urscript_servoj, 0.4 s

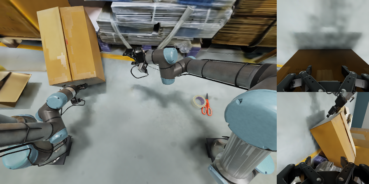R joints 119 -57 96 -184 -61 60, 558 73 323, 40 77 -50, 4 53 85, 87. L joints 38 -81 156 -187 -51 -57, 447 457 151, 68 16 -72, -23 97 0, 87. Camera 74 -8 854, 41 1 -91, 1 -100 -1
servoj([2.0799, -0.9931, 1.6672, -3.2098, -1.0734, 1.0432]) # right
rq_move(0) # right
servoj([0.6616, -1.4194, 2.7184, -3.2559, -0.8870, -0.9978]) # left
rq_move(2) # left

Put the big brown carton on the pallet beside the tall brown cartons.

servoj([2.0799, -0.9937, 1.6674, -3.2060, -1.0733, 1.0416]) # right
servoj([0.7211, -0.6789, 2.6181, -4.0798, -0.7843, -0.8350]) # left
rq_move(1) # left
